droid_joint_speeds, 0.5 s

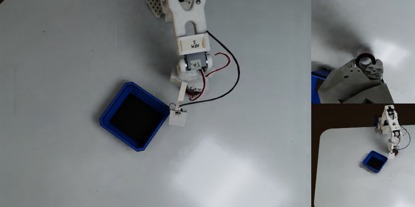R joints -6 5 13 73 69, 197 26 35, -2 -2 -100, 31 95 -3, 43. Camera 350 -40 688, -18 -1 -98, 7 100 -3

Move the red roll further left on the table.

[-0.10, 0.17, 0.00, -0.17, 0.00, 0.49]
